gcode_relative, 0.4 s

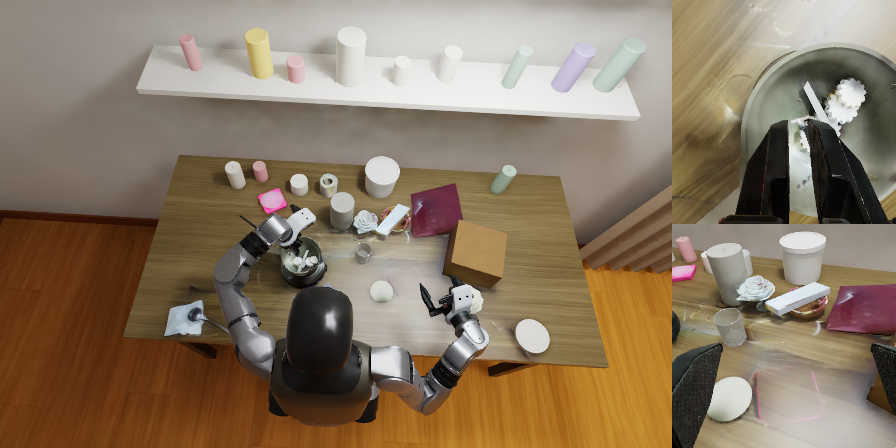R 233 -278 192, 89 38 -26, 37 -93 -7, 82. L 344 97 145, 20 -24 -95, -72 -70 3, 9. Camera -116 -20 1149, 47 1 -88, 6 -100 2

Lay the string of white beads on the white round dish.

T2 G91 G1 X-10.7 Y-64.5 Z14.4 A-1.0 B1.2 C-10.2 S0.0
